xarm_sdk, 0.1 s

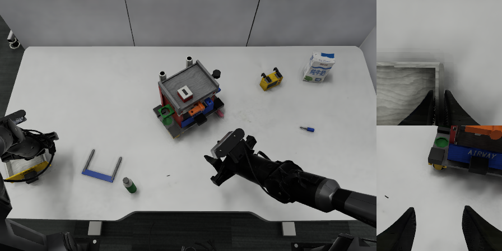R 248 -48 132, 51 56 -65, 75 -66 3, 44. L 277 447 45, 21 10 -97, 47 -88 1, 7. Camera -14 16 840, 43 1 -90, 2 -100 0
right.set_servo_cartesian([248.2, -47.9, 131.8, 177.5, -49.3, 50.9])
right.set_gripper_position(376)
left.set_servo_cartesian([277.4, 447.1, 44.9, 179.2, -13.6, 28.4])
left.set_gripper_position(60)

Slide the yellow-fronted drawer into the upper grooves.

right.set_servo_cartesian([219.2, -36.8, 161.9, 174.5, -43.6, 61.0])
right.set_gripper_position(381)
left.set_servo_cartesian([296.4, 427.6, 72.0, 176.1, -14.6, 31.4])
left.set_gripper_position(0)
